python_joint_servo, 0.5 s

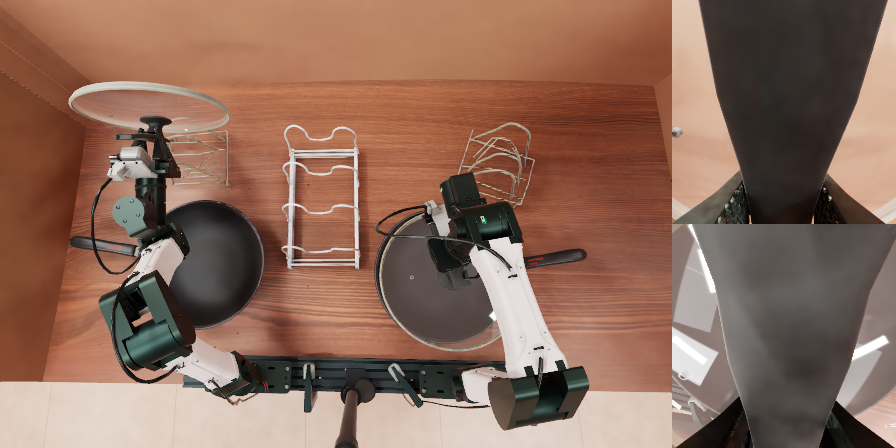R joints 12 94 83 -83 -1 -10, 269 -192 182, -7 0 -100, 36 -93 -3, 34. L joints 26 112 56 67 25 -5, 503 427 268, 98 4 18, 4 -100 0, 34. Camera 151 0 1019, 22 5 -98, 2 -100 -5
right.servo_j([0.216, 1.634, 1.451, -1.447, -0.014, -0.166])
right.gripper.move(0.034)
left.servo_j([0.461, 1.961, 0.983, 1.172, 0.429, -0.086])
left.gripper.move(0.034)

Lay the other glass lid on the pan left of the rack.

right.servo_j([0.216, 1.637, 1.448, -1.450, -0.018, -0.164])
right.gripper.move(0.000)
left.servo_j([0.461, 1.963, 1.000, 1.167, 0.424, -0.084])
left.gripper.move(0.000)
